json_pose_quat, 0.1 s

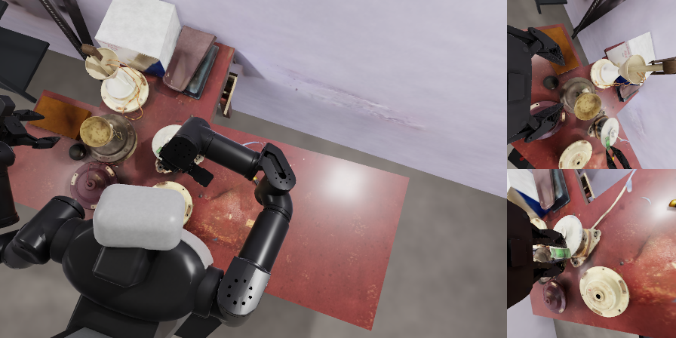R 307 146 163, 9 34 -93, -97 26 0, 26. L 269 546 229, 48 -28 -83, -50 -87 1, 92. Camera 135 -220 1307, 20 7 -98, 33 -95 0
{"right": {"position": [0.307, 0.146, 0.163], "rotation": [0.143, -0.598, 0.781, 0.110], "gripper": 0.026}, "left": {"position": [0.269, 0.546, 0.229], "rotation": [0.078, 0.924, -0.246, 0.282], "gripper": 0.092}}

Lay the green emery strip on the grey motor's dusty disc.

{"right": {"position": [0.308, 0.146, 0.162], "rotation": [0.144, -0.598, 0.781, 0.110], "gripper": 0.000}}
